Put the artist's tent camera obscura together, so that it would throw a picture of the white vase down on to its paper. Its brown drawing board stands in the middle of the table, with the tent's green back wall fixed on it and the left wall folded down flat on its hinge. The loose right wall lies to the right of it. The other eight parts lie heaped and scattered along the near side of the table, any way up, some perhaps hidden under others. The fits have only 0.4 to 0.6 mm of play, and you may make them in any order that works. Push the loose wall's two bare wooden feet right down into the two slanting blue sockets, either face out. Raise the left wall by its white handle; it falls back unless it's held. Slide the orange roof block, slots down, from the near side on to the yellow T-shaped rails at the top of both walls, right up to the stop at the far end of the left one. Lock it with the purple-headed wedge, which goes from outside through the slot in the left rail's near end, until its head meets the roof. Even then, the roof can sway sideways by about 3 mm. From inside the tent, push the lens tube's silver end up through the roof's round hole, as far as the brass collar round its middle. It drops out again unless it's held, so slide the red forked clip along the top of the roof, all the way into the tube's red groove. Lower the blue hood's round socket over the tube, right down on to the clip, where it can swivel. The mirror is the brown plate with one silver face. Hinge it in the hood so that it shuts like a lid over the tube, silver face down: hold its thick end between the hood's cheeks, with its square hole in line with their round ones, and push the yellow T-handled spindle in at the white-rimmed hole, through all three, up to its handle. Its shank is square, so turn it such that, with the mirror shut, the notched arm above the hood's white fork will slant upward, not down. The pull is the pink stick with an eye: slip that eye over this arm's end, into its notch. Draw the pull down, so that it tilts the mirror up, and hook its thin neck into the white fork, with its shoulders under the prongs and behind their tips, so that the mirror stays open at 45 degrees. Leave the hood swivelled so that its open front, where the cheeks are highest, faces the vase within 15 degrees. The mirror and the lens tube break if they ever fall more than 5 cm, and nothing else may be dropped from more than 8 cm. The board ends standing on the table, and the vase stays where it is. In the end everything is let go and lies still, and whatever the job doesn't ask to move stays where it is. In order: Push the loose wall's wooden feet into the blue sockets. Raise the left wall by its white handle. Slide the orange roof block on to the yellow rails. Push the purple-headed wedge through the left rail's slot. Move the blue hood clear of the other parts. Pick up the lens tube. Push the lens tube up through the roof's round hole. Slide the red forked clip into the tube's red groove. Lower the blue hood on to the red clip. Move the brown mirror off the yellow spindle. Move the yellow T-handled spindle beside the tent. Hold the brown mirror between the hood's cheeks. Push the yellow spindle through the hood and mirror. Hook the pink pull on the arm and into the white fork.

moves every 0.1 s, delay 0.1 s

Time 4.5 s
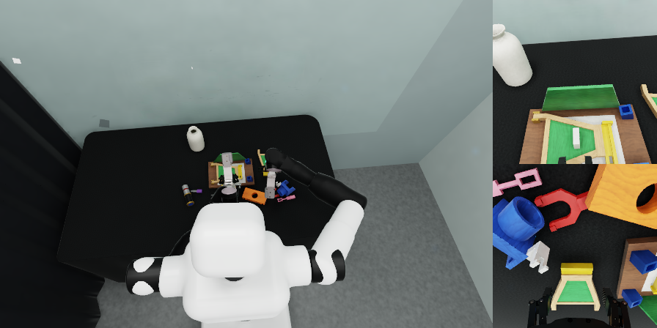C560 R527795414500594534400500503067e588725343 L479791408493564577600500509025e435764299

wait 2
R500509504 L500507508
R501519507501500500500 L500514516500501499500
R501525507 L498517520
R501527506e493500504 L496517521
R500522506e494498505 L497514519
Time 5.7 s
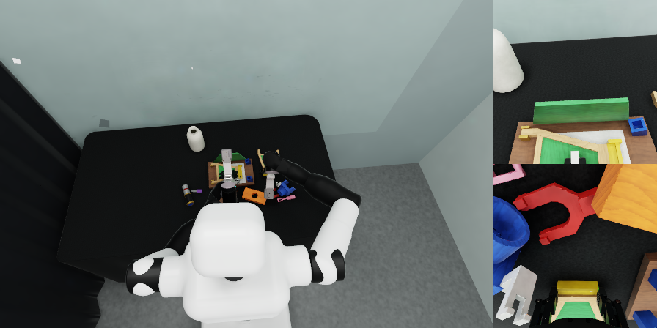C560 R527808419501594534400500503052e584727345 L478800419494563577600499509010e432762307

R499501500500500500460 L500501500500500500491
R499501500500500500460 L500501500500500500491
R500492499
R500484499
R500486501
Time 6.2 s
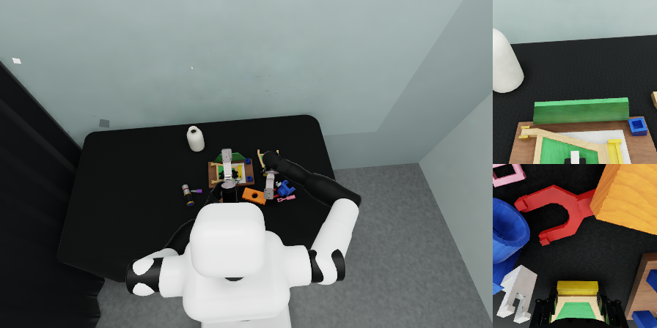C560 R527806418501594534400500503052e585726345 L478800419494563577600499509010e432762307

R501486503
R501487501e505487503 Le493497506
R501485502e505485504 Le492497507
R502487502
R502490501
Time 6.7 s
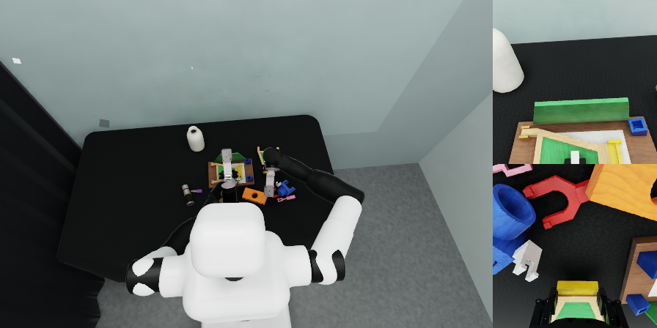C560 R527800418500594534400500502052e586722346 L478800419494563577600499509010e430761309

R501491501
R501491501
R501490501e503487503
R501492501e503486503 Le495498505
R502494502 Le495498505
